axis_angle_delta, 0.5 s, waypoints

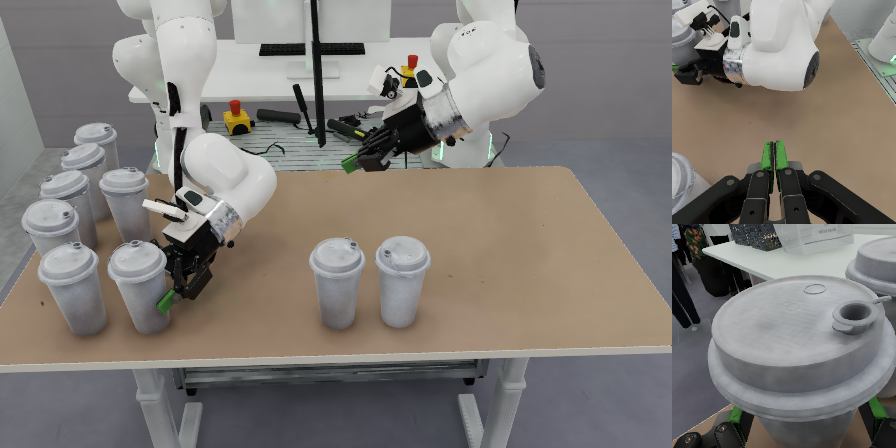R 765 -326 63, 77 -58 -26, -60 -80 0, 81. L 610 32 225, -18 -80 -57, -98 22 0, 0. Camera 1487 -26 729, -81 3 -58, 4 100 0

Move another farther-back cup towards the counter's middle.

right position: -12.7 6.5 1.3; rotation: 0.05 -0.10 -0.99 2.4; gripper: 8.1
left position: 0.0 0.0 0.0; gripper: 0.0
